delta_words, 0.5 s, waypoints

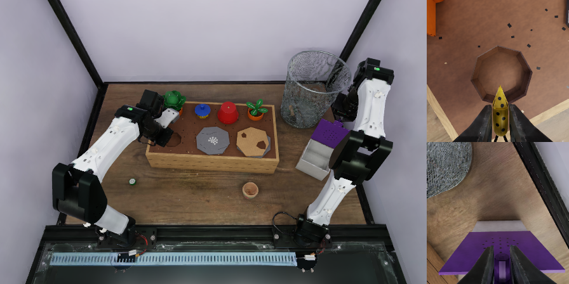R 461 729 552, 10 98 16, 85 0 -52, 12. L -178 775 498, 19 93 31, 84 1 -54, 13. Camera 938, 0 85 53, 100 0 0

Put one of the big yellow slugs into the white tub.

R left 4 near 8 tipnear 1 open 11 L right 1 down 1 tipright 1 close 2
